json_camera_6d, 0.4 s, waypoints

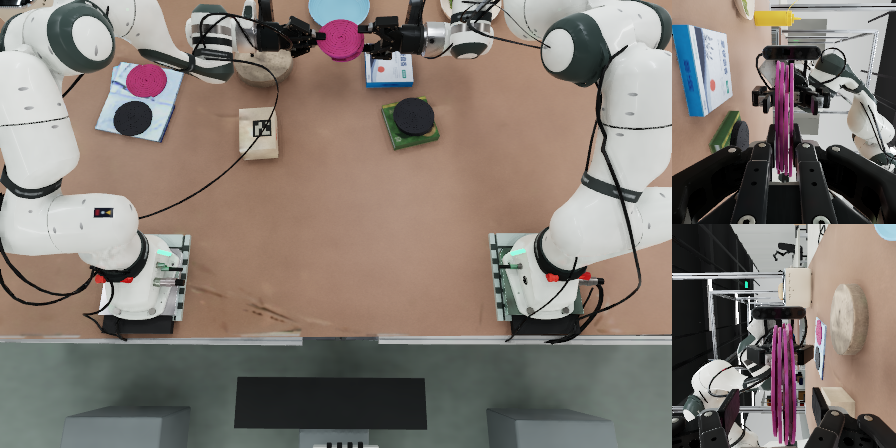R 63 -506 1139, -100 -1 0, 0 29 96, 69. L -41 -508 1143, 100 2 5, 5 -30 -95, 17. Camera 1121, 0 -29 -96
{"right": {"position": [0.063, -0.506, 1.139], "rotation": [0.012, -0.957, 0.290, -0.005, 0.290, 0.957], "gripper": 0.069}, "left": {"position": [-0.041, -0.508, 1.143], "rotation": [0.002, -0.955, 0.296, 0.055, -0.295, -0.954], "gripper": 0.017}}

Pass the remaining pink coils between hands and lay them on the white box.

{"right": {"position": [0.063, -0.507, 1.140], "rotation": [0.005, -0.957, 0.290, -0.003, 0.290, 0.957], "gripper": 0.071}, "left": {"position": [-0.044, -0.507, 1.141], "rotation": [0.003, -0.956, 0.292, 0.056, -0.292, -0.955], "gripper": 0.000}}
